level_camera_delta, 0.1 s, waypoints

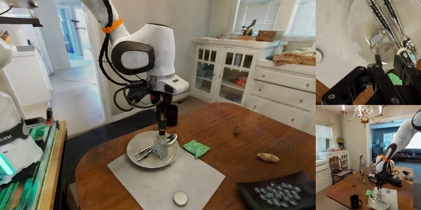R 8 343 467, 0 100 0, -3 0 100, 27. Camera 485, -1 46 89, 100 2 0

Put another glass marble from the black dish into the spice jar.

R541491479500498501501
